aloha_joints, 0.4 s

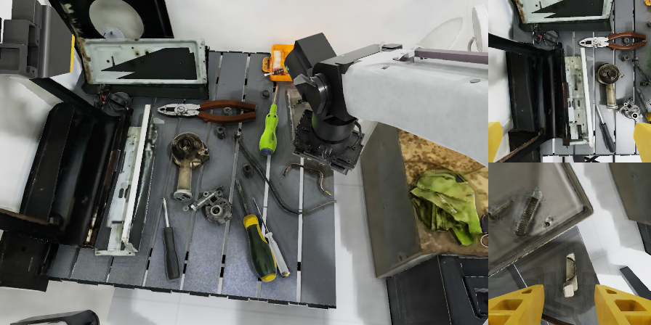R joints 27 111 72 -45 8 48, 336 -82 23, 15 -6 -99, -36 -93 1, 33. L joints 12 77 98 -85 7 11, 273 270 310, 46 -2 -89, -1 -100 2, 94. Camera 48 3 555, 45 9 -89, 10 -99 -5
[0.215, 1.342, 1.716, -1.479, 0.119, 0.194, 1.00, 0.469, 1.937, 1.254, -0.787, 0.135, 0.836, 0.36]

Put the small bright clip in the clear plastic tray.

[0.215, 1.342, 1.716, -1.479, 0.119, 0.194, 1.00, 0.467, 1.948, 1.237, -0.763, 0.133, 0.832, 0.35]
